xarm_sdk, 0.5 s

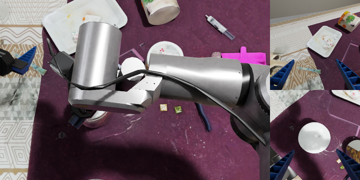R 324 95 161, 8 15 -99, 87 -50 0, 101. L 438 316 183, 78 -21 -59, -26 -97 1, 101. Camera 149 -18 849, 30 4 -95, 12 -99 0
right.set_servo_cartesian([323.5, 94.9, 160.5, -179.7, -9.8, 60.0])
right.set_gripper_position(850)
left.set_servo_cartesian([438.4, 316.2, 182.6, 178.8, -53.9, -13.9])
left.set_gripper_position(850)

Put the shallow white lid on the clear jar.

right.set_servo_cartesian([323.6, 95.9, 139.1, -179.9, -9.8, 60.1])
